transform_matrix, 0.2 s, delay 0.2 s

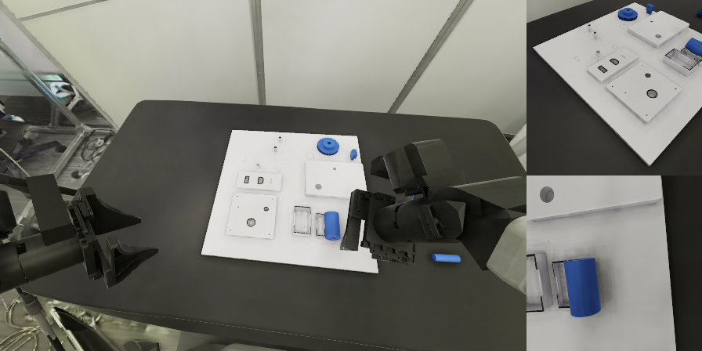R 311 -144 72, 26 14 -96, -14 -97 -18, 62. L 296 262 119, 60 -61 -51, -70 -71 2, 74. Camera 191 13 515, 54 8 -84, 8 -100 -4
right matrix: 0.956 -0.140 0.258 0.311 -0.181 -0.973 0.142 -0.144 0.231 -0.183 -0.956 0.072; gripper: 0.062
left matrix: 0.378 -0.701 0.604 0.296 -0.349 -0.712 -0.609 0.262 0.858 0.019 -0.514 0.119; gripper: 0.074

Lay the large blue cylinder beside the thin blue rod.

right matrix: 0.963 -0.031 0.267 0.316 -0.089 -0.974 0.208 -0.126 0.253 -0.224 -0.941 0.086; gripper: 0.061
left matrix: 0.378 -0.701 0.605 0.297 -0.348 -0.713 -0.608 0.262 0.858 0.019 -0.514 0.120
